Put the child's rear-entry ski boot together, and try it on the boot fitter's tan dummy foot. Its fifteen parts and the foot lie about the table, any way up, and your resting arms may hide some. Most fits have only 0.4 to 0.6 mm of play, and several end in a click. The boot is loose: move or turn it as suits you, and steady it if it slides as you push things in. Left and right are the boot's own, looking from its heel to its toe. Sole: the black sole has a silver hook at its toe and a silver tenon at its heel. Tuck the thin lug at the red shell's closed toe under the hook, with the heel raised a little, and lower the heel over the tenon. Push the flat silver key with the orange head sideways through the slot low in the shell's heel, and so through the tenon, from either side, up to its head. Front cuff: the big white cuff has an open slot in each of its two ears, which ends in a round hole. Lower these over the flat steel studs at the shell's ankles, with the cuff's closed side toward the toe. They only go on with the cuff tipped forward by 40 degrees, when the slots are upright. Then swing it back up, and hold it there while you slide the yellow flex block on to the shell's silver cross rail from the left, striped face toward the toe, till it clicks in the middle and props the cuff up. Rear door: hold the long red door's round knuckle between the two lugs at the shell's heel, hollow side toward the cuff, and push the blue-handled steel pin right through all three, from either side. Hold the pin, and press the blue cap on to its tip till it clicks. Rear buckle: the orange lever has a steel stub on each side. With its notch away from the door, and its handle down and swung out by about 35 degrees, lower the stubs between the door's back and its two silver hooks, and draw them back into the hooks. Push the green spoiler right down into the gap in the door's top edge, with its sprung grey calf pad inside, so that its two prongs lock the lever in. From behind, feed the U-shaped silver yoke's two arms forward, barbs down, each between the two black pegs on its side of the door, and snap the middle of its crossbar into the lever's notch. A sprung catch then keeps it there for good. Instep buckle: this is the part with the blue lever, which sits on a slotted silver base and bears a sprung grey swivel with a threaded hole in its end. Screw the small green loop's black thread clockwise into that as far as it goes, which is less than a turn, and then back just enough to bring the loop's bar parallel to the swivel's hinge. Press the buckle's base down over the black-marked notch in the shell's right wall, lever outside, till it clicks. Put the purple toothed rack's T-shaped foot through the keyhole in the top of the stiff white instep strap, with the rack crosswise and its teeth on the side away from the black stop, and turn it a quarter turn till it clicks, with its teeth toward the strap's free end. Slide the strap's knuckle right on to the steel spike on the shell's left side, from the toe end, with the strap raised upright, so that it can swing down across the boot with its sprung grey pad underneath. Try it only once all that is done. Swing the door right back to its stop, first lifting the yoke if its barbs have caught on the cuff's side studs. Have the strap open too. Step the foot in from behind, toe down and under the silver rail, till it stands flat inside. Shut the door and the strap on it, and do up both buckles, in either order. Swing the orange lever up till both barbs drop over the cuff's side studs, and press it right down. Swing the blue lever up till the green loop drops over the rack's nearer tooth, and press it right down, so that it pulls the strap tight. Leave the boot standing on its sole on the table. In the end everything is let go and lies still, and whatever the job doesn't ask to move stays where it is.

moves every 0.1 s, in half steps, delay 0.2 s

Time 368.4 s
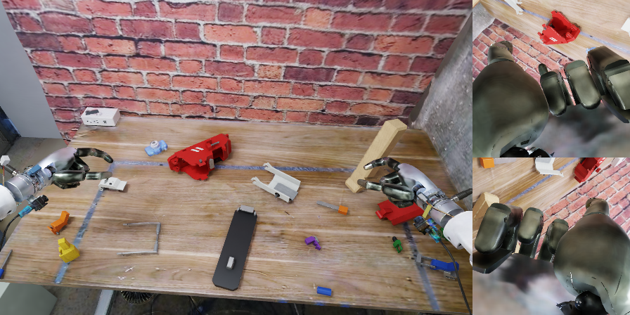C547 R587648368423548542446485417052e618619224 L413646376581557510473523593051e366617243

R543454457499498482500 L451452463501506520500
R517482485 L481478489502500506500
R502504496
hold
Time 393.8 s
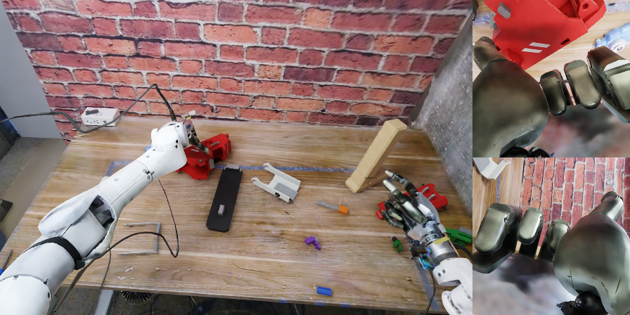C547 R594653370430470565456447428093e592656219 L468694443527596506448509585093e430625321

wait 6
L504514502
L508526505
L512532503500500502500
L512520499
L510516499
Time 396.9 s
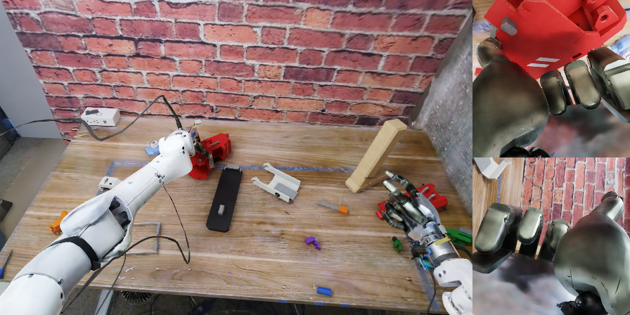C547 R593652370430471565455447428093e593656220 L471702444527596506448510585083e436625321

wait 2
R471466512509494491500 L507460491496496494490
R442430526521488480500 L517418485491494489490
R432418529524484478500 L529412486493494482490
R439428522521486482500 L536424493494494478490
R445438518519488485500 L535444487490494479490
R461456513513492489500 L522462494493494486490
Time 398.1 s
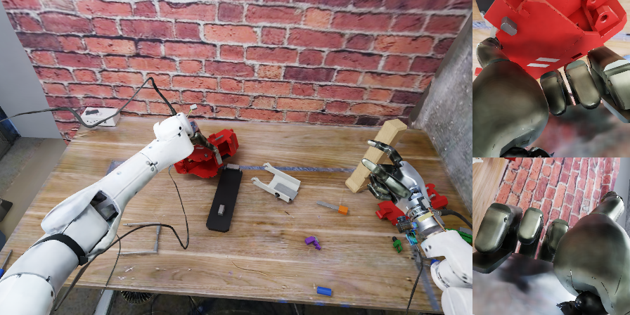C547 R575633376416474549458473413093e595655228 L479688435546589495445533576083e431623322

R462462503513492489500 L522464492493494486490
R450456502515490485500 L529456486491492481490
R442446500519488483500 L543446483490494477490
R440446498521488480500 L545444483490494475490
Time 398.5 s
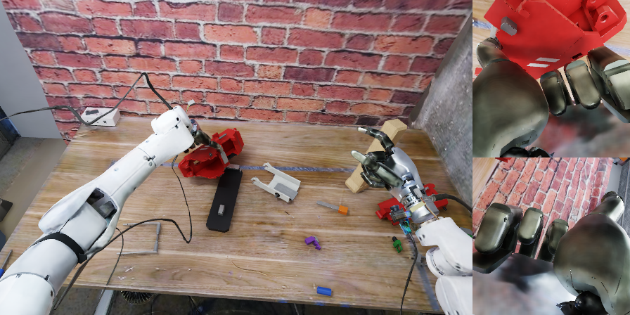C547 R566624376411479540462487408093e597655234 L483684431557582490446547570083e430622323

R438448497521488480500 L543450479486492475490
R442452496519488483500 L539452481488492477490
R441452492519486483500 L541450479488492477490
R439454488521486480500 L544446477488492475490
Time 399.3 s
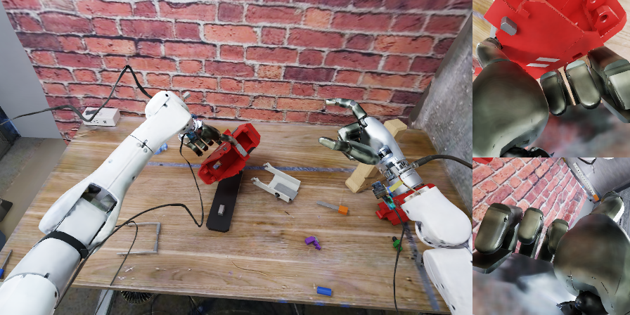C547 R544608373403495523476519405093e601652244 L496671420580558485456574551083e431622323

R445470482519488481500 L542454477488494475490
R438470480522488476500 L544450473486490471490
R451474482517490483500 L531454482490492479490e459460511
R450476480517490481500 L521448484489488481490e457460509
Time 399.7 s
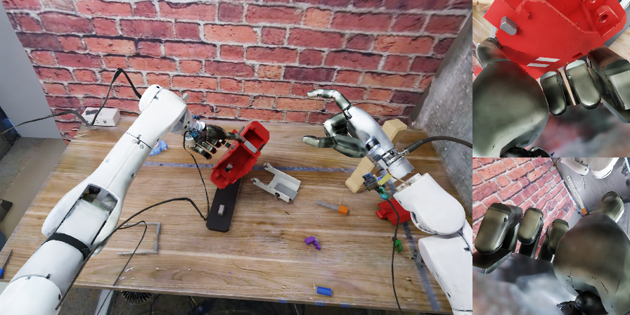C547 R535603370401504516486532406093e602650249 L504666414589543482467585542083e430621323

R440480476522488474500 L529438480484486475490
R452482479517490481500 L521452486491490481490
R454484479517490481500 L523454486490490479490
R446490474520488474500 L534450475484488473490e489514493
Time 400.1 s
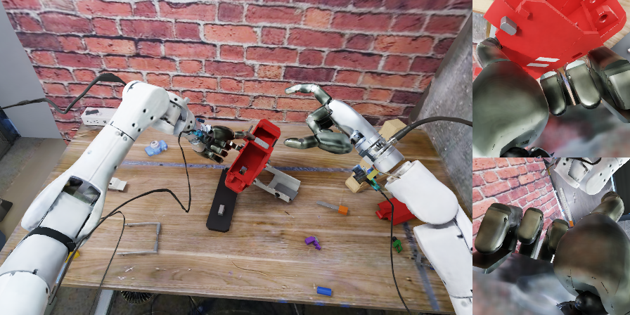C547 R525599366402517511498545411093e604647254 L510659409595528486477592531083e425619323

R437488466526486470500 L551442462479490465490
R440490468526488470500 L544446471482486467490
R444496468526488468500 L546446467479486465490
R446502468526488468500 L555442458479488461490e492544477
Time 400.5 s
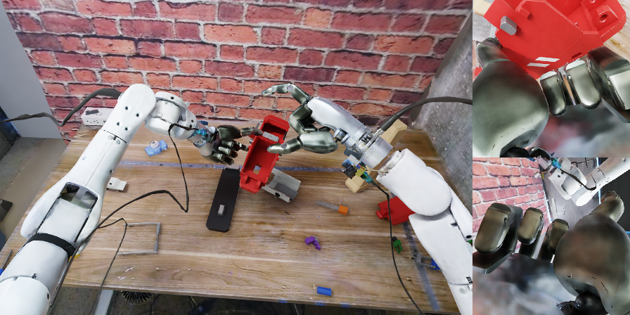C547 R514598360406534508515557419093e606643260 L517650403599508493494599516083e424624321

R467500482517492481500 L534460477488494475490e477516488
R471504482515492481500 L508490493
R466512480520492472500 L496496504
R462514475524490468500 L504478502
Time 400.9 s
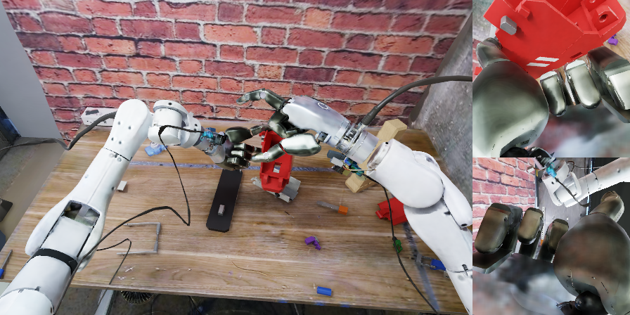C547 R507599357412546507527563427093e607640264 L522647398600495497505600508083e423629318

R462516477526490468500 L506478502e476476506
R468520480524490466500 L506478502e471472508
R473522482524490466500 L502482502
R479524488526492466500 L502480502
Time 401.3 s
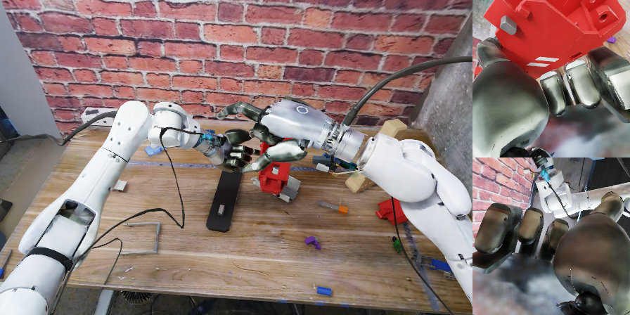C547 R500604352423563511545565439093e608635269 L522647398600494497506600507083e421627319

R483526489526494466500 L508476499
R489526493524494466500 L506476502e482476507
R492526495524494466500 L506476502e478472508
R498528500524496466500 L502478502
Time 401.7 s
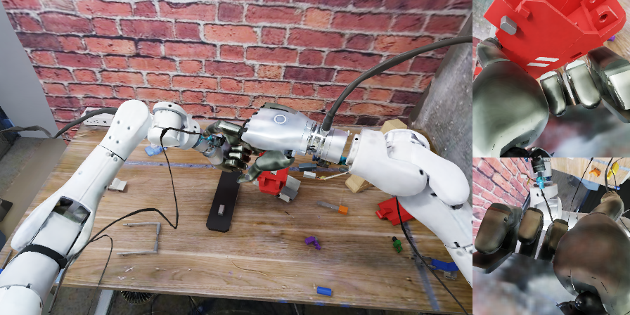C547 R497610351441578521564561454093e609630275 L522647398600494497506600507083e418625319

R502528502524496466500 L504478502
R508526505524496466500 L508476499
R511526509524496466500 L508476501
R517524515524498466500 L508476501e490480505
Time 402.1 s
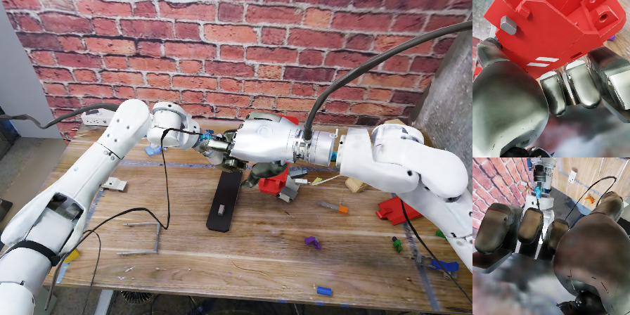C547 R498616351457585531577552463093e609626279 L522647398600495497505600508083e416623319

R521522516524500466500 L506482502e488480505
R526518520524500466500 L502486502
R528516522524500466500 L500488502
R534512528523502464500 L504486502
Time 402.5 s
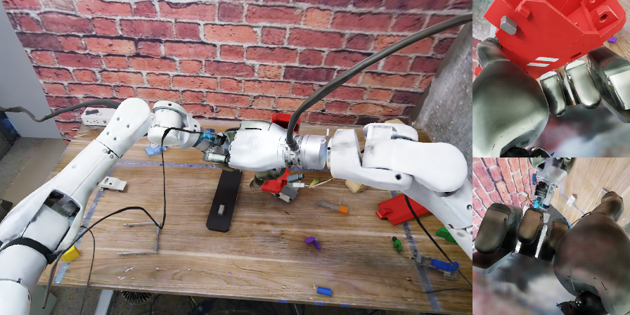C547 R502621354477587544588538471093e609621282 L522646398600494497506599508083e415621320

R536508527523502464500 L504486502
R540502531524502466500 L504486502
R542500531524502466500 L504486502
R545496533522504468500 L504486502e492486503
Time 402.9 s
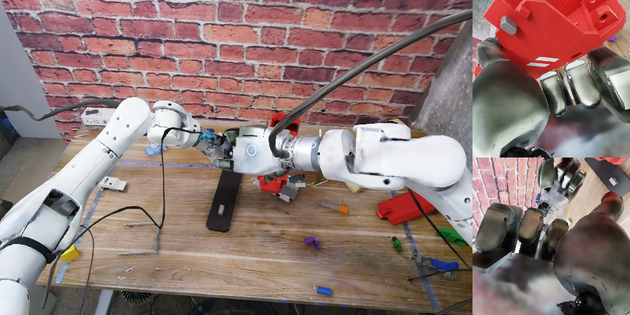C547 R509623360498581558594521474093e609616285 L522646398600494497506599508083e414620320

R540492527520504472500 L504486502e490484503
R534492524516504479500 L500490500
R525492518513504483500 L500492500
R523492514509504487500 L502492500
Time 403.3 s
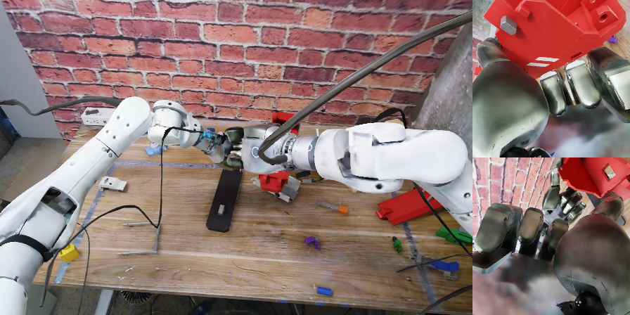C547 R517623366515571569596506473093e609612288 L523645398600494497506599508083e414619320

R519492513507502489500 L502492502
R517494511507502489500 L502492502
R517494511507502491500 L502492502
R515494511507502491500 L500492502
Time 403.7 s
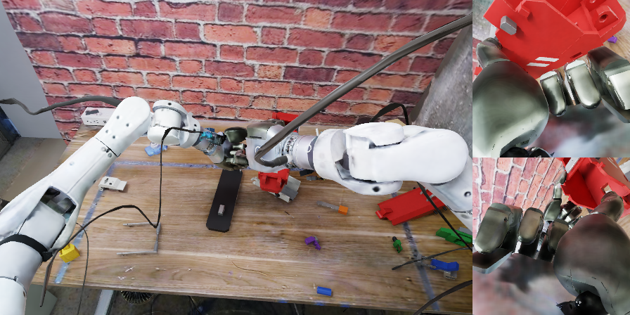C547 R520622368521567572596500472093e609611288 L523645398600494496506599508083e414619320

R515494511505502492500 L500492502
R513494509505502492500 L500494502
R508496505 L500496500
R504498502 L500496500e494490502
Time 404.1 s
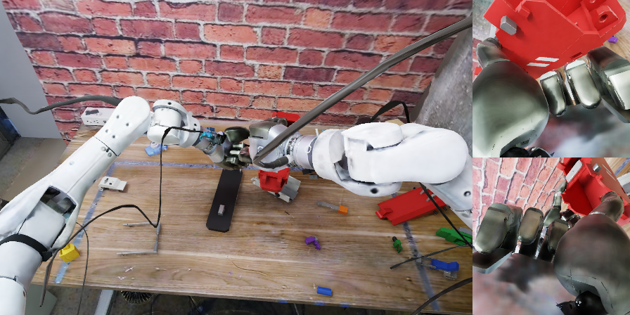C547 R522621369524563574596497471093e609610288 L523645398600494496507599508083e413619320

L500496500e494490502
L500494500
R502498502 L502492500
R502498502 L502492500
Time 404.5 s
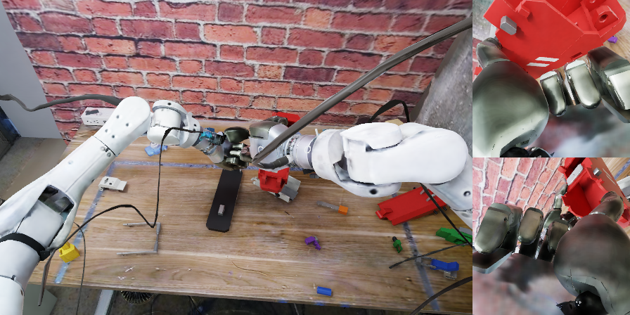C547 R522621369524563574596497471093e609610289 L522645398600494497506599508083e413618320

L502494500
L502496500
L502496500
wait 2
R505514514
R510526523
R508532522
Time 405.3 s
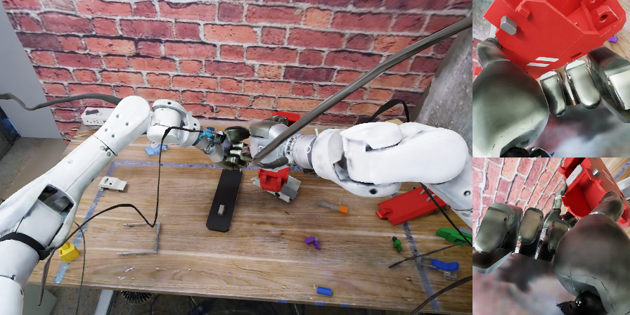C547 R523621371525562575596496471093e609610289 L523645398600494497507599509083e413618320

R503528518
R503522514
R503518510
R501516508
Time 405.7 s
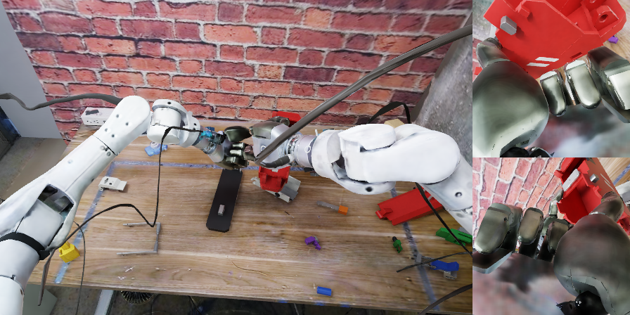C547 R525626375525562574596496471093e609613288 L523645398600493496507599509083e413618320

R501514510
R501514508
R503514508
R500510506
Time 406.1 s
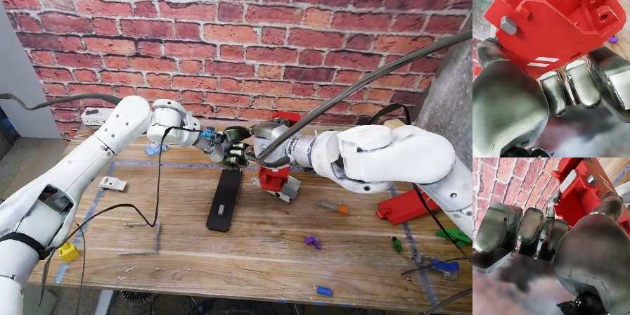C547 R525628377525562574596496471093e609614288 L523645398600493496507599509083e413618320

R498506502
R498504500
hold
hold
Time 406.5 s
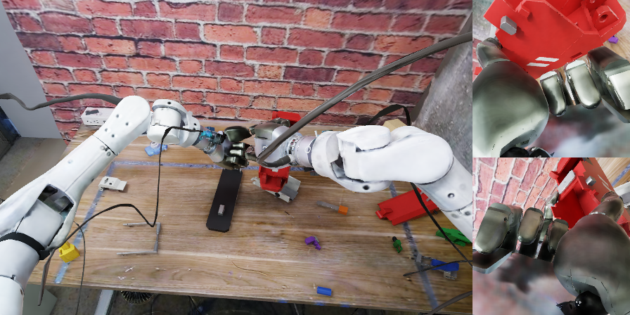C547 R526629377525562574596496471093e608615288 L523645398600493496507599509083e413618320

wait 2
R503510512
R506518522
R505522520
R501516510
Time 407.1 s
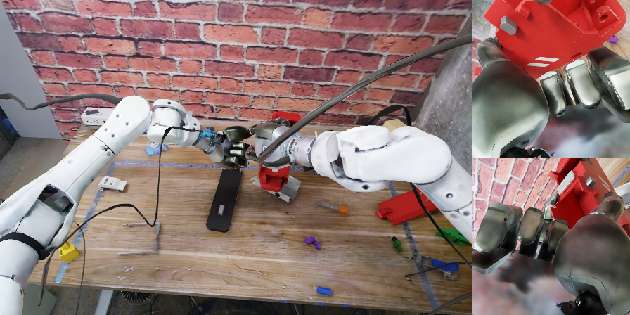C547 R526631380525562574596496471093e608616288 L523645398600493496507599509083e413618320

R501514508
R501512510
R503514510
R503514510
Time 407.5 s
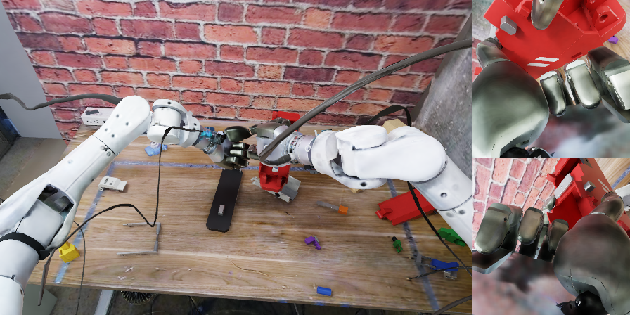C547 R527633383525562574596496471093e608617288 L523645398600493496507599509083e413618320

R503514510
R501514510
R500510506
R498506500500500500487
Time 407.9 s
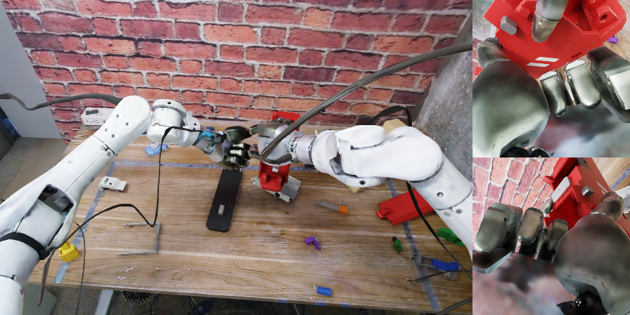C547 R528635385525562574596496471093e607618288 L523645398600493496507599509083e413618320

R498502498502500500487
R498502498502500500495
hold
hold
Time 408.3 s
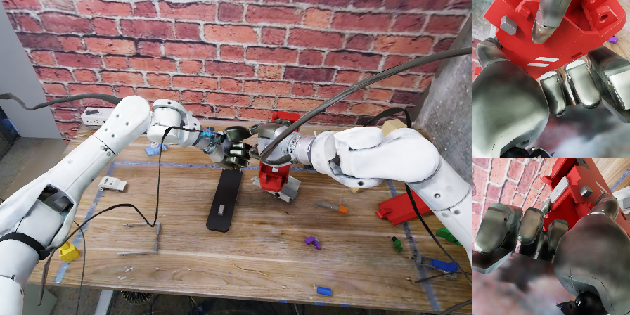C547 R528636385525562575596496471082e607619287 L523645398600493496507599509083e413618320

hold
hold
R500500500500500500460
R500500500500500500460
R498500500498500500460
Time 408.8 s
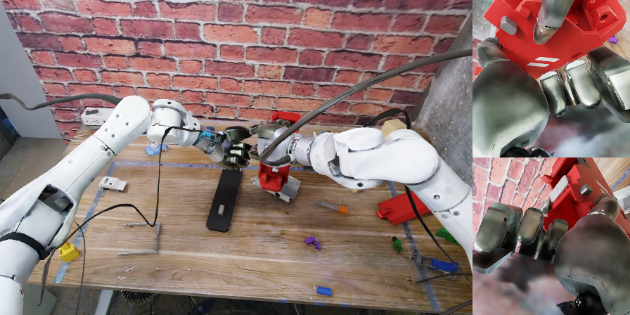C547 R528636385526561575595496470076e607619287 L523644399600493497507599509083e413618320

R500500500498500500460
R498500500500500500460
hold
hold
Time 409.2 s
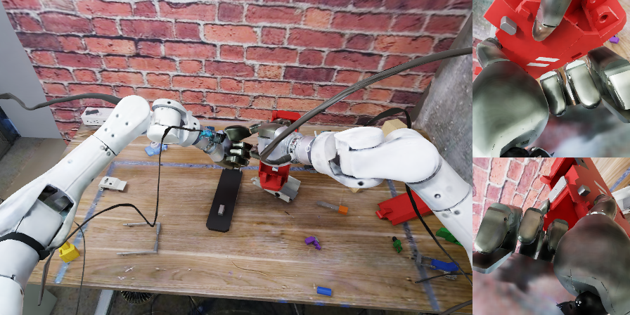C547 R528635385525562574595497470075e607619287 L523644399600493497507599509083e413618320

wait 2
L500502498500500502516
L500502498500500502516
L500502498500500502515
R500500500500500500460 L498502502
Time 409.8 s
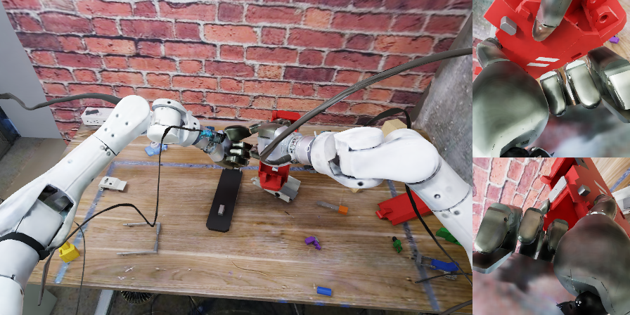C547 R528636385525562574595496470073e607619287 L523644398600494496507599509091e413618320

R500498500500500500460 L498504504
R500498500500500500460 L498504504
L498504504
L496504504
